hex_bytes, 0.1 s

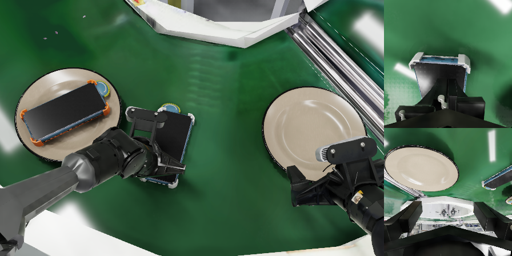R 240 679 236, -18 74 65, -96 1 -27, 83. L -57 831 290, 19 95 25, -96 13 25, 0. Camera 871, 3 91 41, 100 -3 0

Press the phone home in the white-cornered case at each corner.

80080080080080080000082C81684B800800800FFF
